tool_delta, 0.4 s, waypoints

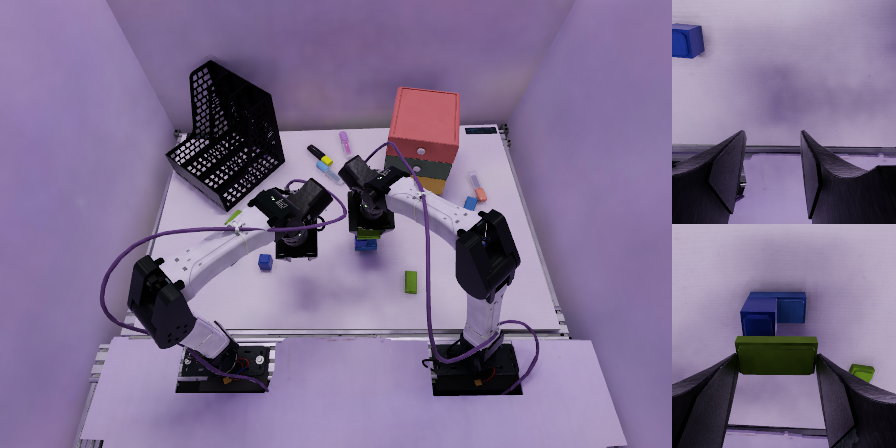R 65 851 497, -4 94 34, 100 2 4, 61. L -109 804 400, -1 95 33, 100 0 2, 43. Camera 952, -2 86 52, 100 2 0

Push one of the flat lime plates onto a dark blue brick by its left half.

R508501506500503499486 L500500500501500500501
